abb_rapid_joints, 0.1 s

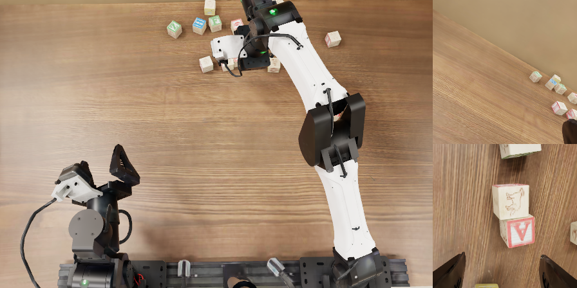R joints 20 148 140 -65 -6 -80, 530 -41 78, 26 21 -94, 94 15 29, 52. L joints -2 2 2 -10 -10 -29, 238 273 169, 98 15 -15, 20 -87 45, 91. Camera 29 33 893, 31 0 -95, -2 -100 -1
T_ROB_R: MoveAbsJ [20.2,147.8,140.5,-64.6,-6.1,-80.4], vmax, fine, tool0;
T_ROB_R: g_MoveTo 52.3;
T_ROB_L: MoveAbsJ [-1.8,1.7,1.9,-9.9,-10.5,-28.8], vmax, fine, tool0;
T_ROB_L: g_MoveTo 91.0;

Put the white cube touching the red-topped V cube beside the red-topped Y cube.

T_ROB_R: MoveAbsJ [21.7,149.3,143.0,-64.9,-7.6,-80.8], vmax, fine, tool0;
T_ROB_R: g_MoveTo 52.8;
